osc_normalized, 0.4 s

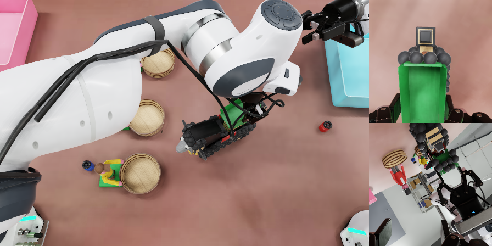R 511 -281 257, -50 86 -11, -77 -39 50, 63. L 307 -124 204, -2 3 -100, -86 -51 1, 55. Camera -4 -1 896, 36 3 -93, 3 -100 -2

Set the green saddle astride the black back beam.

[0.000, 0.000, 0.000, 0.000, 0.000, 0.000, -0.44, 0.003, 0.000, -0.038, 0.000, 0.000, 0.000, 0.68]
